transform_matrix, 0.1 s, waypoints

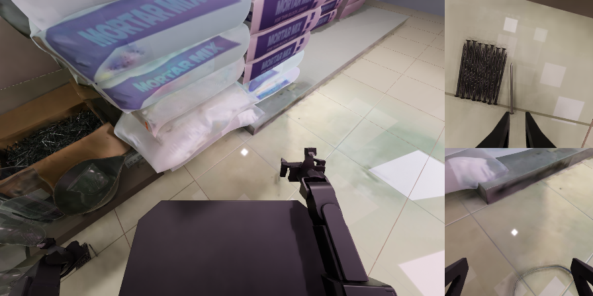R 453 -267 263, 85 -8 -52, -2 -99 13, 99. L 132 592 67, 15 18 -97, 80 -59 1, 15. Base. Camera 220 23 770, 50 0 -87, 0 -100 0
right matrix: 0.528 -0.017 0.849 0.453 0.103 -0.991 -0.084 -0.267 0.843 0.132 -0.522 0.263; gripper: 0.099
left matrix: 0.576 0.804 0.150 0.132 0.783 -0.595 0.183 0.592 0.236 0.012 -0.972 0.067; gripper: 0.015
base: 0.000 0.000 0.000

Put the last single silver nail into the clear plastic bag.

right matrix: 0.532 -0.018 0.847 0.454 0.102 -0.991 -0.085 -0.268 0.841 0.132 -0.525 0.263
left matrix: 0.577 0.805 0.142 0.129 0.786 -0.594 0.173 0.590 0.224 0.012 -0.975 0.061
base: 0.000 0.000 -0.001
